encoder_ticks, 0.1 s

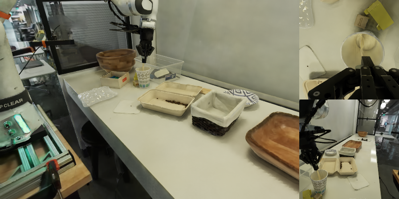R joints 6 37 0 -86 0 110 90, 637 66 158, -25 -2 -97, 96 9 -25, 3. Camera 19 -690 405, 58 68 -45, 74 -67 -6
2113,2474,2049,1066,2046,3299,3074,3

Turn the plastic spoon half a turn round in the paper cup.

2115,2383,2048,909,2045,3448,3081,0
